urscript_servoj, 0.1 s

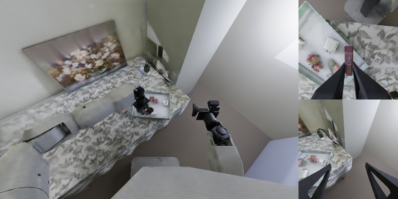R joints 30 -4 -4 129 -5 -31 0, 449 -258 218, 93 -2 -37, -2 -100 1, 89. L joints 42 42 -70 -97 -26 2 81, 477 106 93, -14 -11 -98, -66 75 1, 19. Torso joints -243. Base. Head 0 60. Camera 161 60 795, 50 0 -87, 0 -100 0
servoj([0.5158, -0.0707, -0.0688, 2.2496, -0.0818, -0.5442, -0.0040]) # right
rq_move(3) # right
servoj([0.7363, 0.7253, -1.2134, -1.6924, -0.4537, 0.0289, 1.4133]) # left
rq_move(200) # left
set_torso([-0.243])
set_base([0.000, 0.000, 0.0000])
set_head([0.0000, 1.0535])

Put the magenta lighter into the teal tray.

servoj([0.7693, 0.6197, -1.2476, -1.6396, -0.4768, 0.0016, 1.4426]) # left
rq_move(255) # left
set_base([0.000, 0.000, -0.0001])
